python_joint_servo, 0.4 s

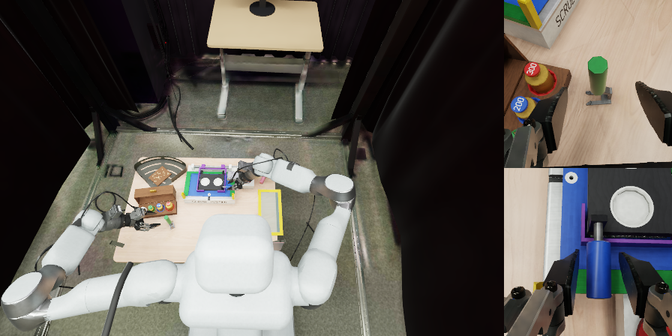R joints 20 64 -76 78 50 -24 -35, 520 83 111, 7 53 -84, 100 1 9, 36. L joints -24 11 88 -94 -46 -9 53, 322 406 134, 31 -60 -74, -88 -47 0, 56. Camera -104 -27 1366, 51 0 -86, 3 -100 2
right.servo_j([0.346, 1.120, -1.324, 1.360, 0.879, -0.421, -0.613])
right.gripper.move(0.036)
left.servo_j([-0.420, 0.192, 1.532, -1.649, -0.795, -0.163, 0.932])
left.gripper.move(0.056)

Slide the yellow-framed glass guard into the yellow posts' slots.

right.servo_j([0.388, 1.088, -1.343, 1.395, 0.904, -0.422, -0.623])
right.gripper.move(0.037)
